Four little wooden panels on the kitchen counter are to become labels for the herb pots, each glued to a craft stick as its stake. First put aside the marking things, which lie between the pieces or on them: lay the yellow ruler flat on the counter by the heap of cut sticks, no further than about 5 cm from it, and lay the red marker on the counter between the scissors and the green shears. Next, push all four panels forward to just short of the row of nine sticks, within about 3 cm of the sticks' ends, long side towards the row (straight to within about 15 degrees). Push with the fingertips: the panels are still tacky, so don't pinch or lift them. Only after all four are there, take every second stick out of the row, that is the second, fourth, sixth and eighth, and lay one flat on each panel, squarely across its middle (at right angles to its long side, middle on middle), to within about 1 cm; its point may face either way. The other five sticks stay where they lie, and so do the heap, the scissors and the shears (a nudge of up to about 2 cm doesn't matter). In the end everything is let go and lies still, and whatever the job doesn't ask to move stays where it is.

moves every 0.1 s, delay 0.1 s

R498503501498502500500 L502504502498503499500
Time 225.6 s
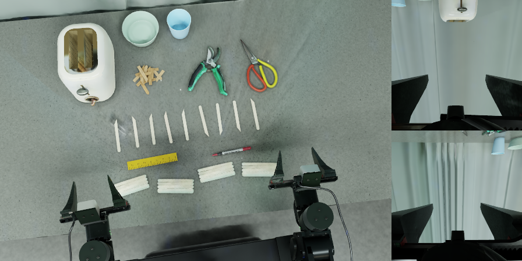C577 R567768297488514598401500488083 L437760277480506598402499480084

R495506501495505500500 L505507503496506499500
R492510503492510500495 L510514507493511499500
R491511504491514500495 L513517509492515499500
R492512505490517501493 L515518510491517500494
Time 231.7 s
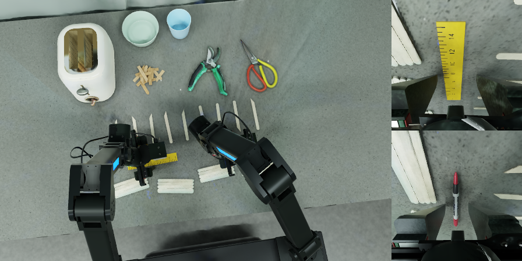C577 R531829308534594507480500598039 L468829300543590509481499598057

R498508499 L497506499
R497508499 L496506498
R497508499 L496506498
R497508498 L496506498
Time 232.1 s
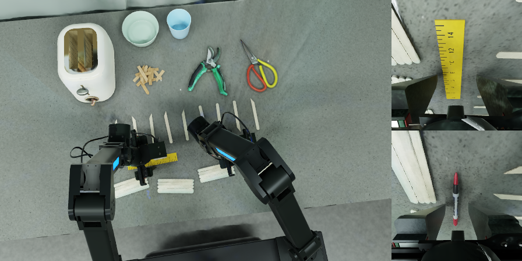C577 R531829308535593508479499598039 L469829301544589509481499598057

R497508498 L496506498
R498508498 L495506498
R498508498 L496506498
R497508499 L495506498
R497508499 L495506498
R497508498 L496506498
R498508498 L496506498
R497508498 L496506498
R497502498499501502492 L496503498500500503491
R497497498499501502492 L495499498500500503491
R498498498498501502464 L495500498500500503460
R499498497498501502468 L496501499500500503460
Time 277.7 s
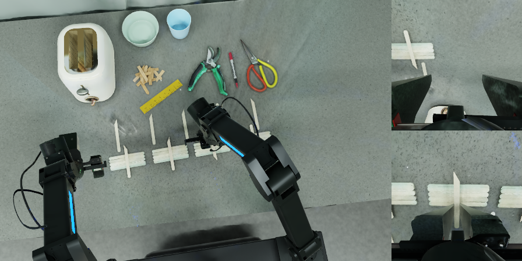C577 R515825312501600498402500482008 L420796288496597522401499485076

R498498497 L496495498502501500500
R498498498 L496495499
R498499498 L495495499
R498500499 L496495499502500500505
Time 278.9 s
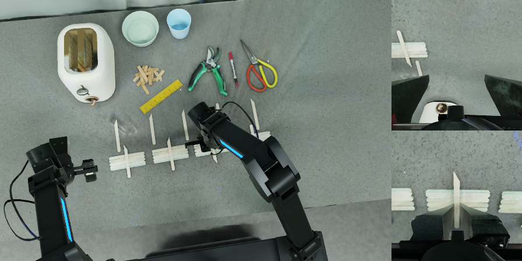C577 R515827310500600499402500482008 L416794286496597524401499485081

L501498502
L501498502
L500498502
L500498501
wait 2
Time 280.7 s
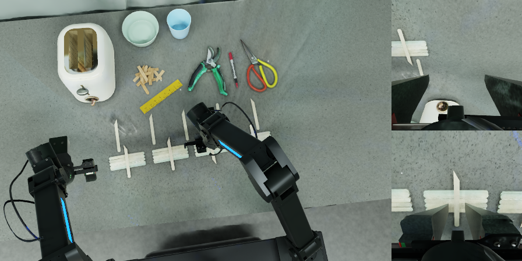C577 R514827310500600499402500483028 L416793287496597525401500485081

R501480500
R510465500502501501506
R518457499504501501506
R528464498504500500511
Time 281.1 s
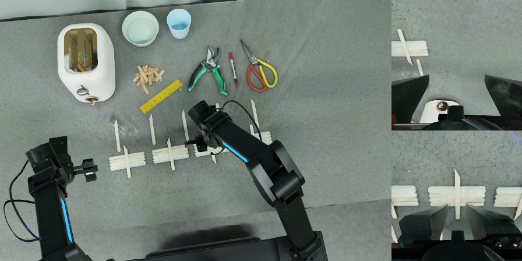C577 R517817310498600502401498484033 L416793287496597525401500485081

R534475498505500500508
R535482498505500500512
R532483500506500500508
R530484502506499501512
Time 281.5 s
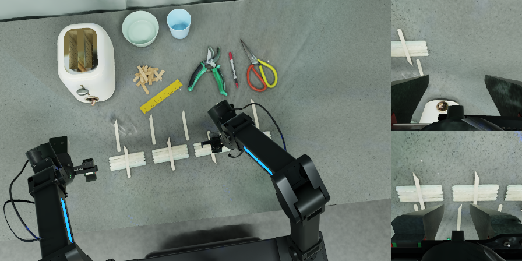C577 R529809309498600507401499485047 L416793287496597525401500485081

R529485501506499501508
R527485501506499501510
R525485501506499501507
R525486501505499500509
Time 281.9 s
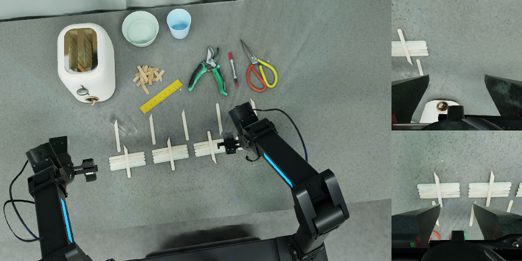C577 R540804308497599513401499485060 L416793287496597525401500485081

R524487501505499500506
R522488501505499500508
R520489501505499501506
R518489501504499501507
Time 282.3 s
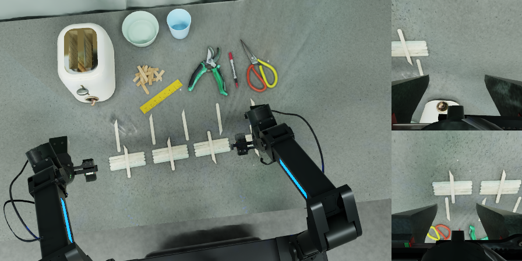C577 R548800308497598517401499486069 L416793287496597525401500485081

R516490501504499501500
R514491500504499501506
R512492500503499501500
R506493502
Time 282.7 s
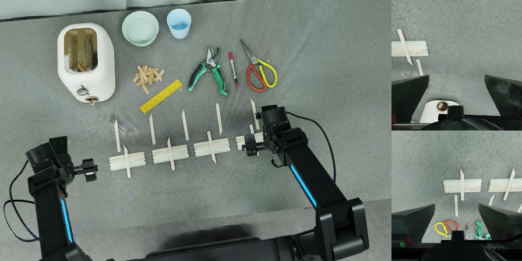C577 R555798308497598521401500486077 L416793287496597525401500485081

R505494501
R505495500502499501500
R506494500
R505495500
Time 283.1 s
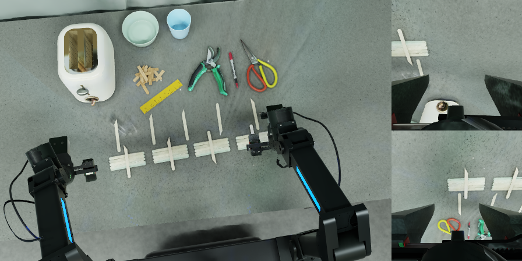C577 R557796308497597523401500486078 L416793287496597525401500485081

R505494501502499501500
R503496500
R503496500502499501505
R503496500502499501505
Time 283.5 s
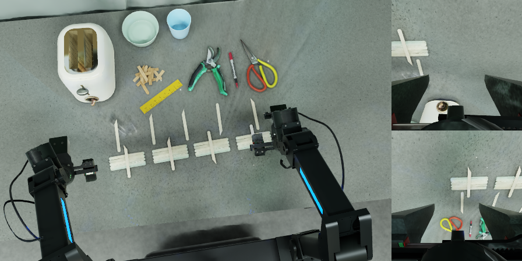C577 R559795308497597524401501486080 L416793287496597525401500485081

R501496501
R499497502
R499498502
R499497502
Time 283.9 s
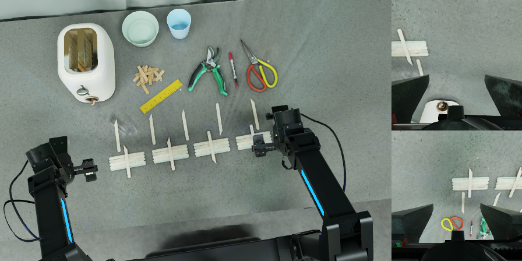C577 R560795307497597524401501486082 L416793287496597525401500485081

R499497502
R499498501
hold
hold
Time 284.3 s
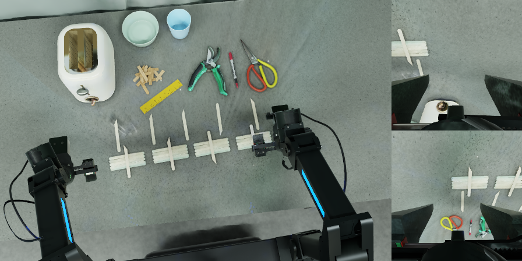C577 R560794308496597525401500485082 L416793287496597525401500485081

hold
hold
hold
hold
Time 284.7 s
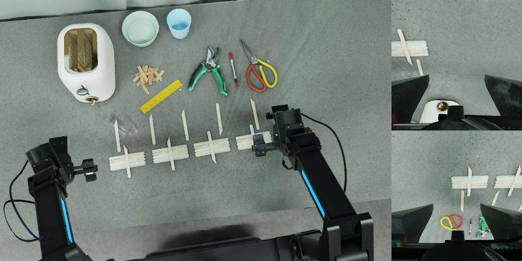C577 R560794308496597526401500485082 L416793287496597525401500485081

hold
hold
hold
hold
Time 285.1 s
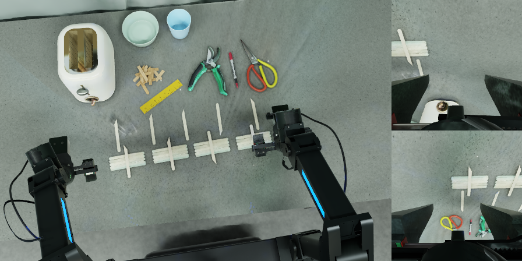C577 R560794308496597526401500485082 L416793287496597525401500485081

hold
hold
hold
hold
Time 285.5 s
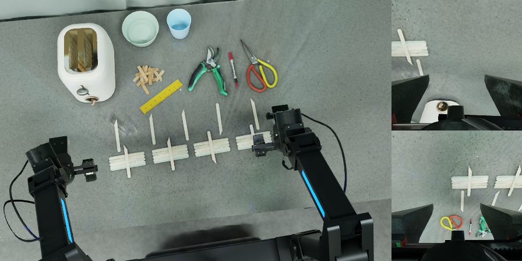C577 R560794308496597526401500485082 L416793287496597525401500485081

done
